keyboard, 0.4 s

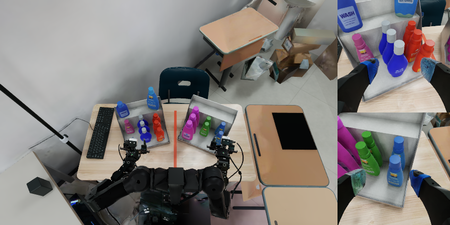R 293 1084 452, 17 42 89, 98 1 -19, 59. L -195 1070 451, 12 35 93, 99 1 -13, 60. Camera 1345, -1 86 51, 100 2 0

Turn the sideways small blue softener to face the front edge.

R> a5 r23 s25 i4 q8
